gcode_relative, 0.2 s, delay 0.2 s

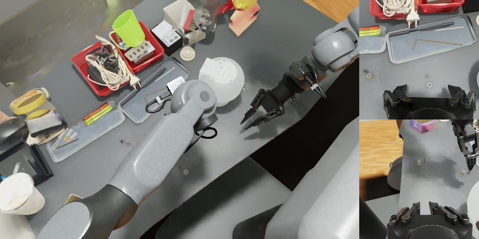R 254 -152 77, 18 68 -71, 97 -26 0, 21. L 426 -34 65, 33 -9 -94, -26 -97 0, 88. Camera 169 229 973, 25 -27 -93, -74 -67 0

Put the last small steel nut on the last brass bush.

T1 G91 G1 X0.0 Y0.0 Z0.0 A0.0 B0.0 C0.0 S21.2
T2 G91 G1 X-18.5 Y43.7 Z1.7 A-1.3 B-3.3 C-4.2 S88.9
